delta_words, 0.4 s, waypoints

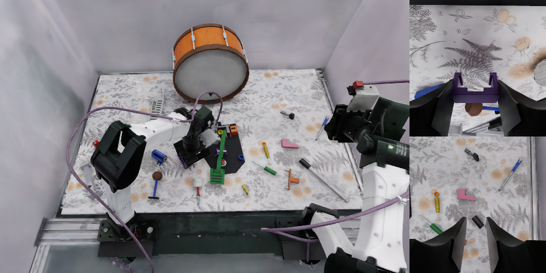R 377 592 383, -1 57 82, 100 0 1, 25. L -94 812 377, -1 100 2, 51 2 -86, 52. Camera 853, -2 86 51, 100 2 0

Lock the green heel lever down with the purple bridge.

R right 0 tipaway 0 close 1 L right 65 up 48 away 44 ccw 26 tipright 2 close 41
